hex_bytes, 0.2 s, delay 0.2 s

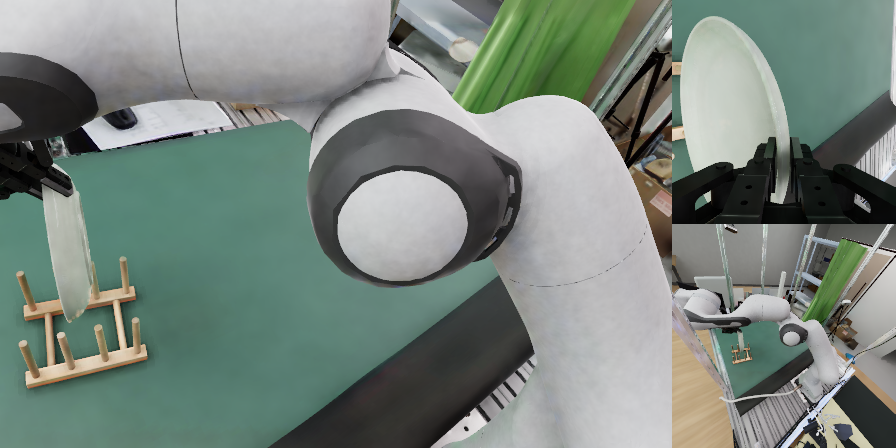R -223 412 401, 60 75 28, 69 -66 30, 9. Camera 718, 17 69 70, 97 -23 0

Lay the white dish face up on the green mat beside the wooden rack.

82C9488DC9078077DFFFB
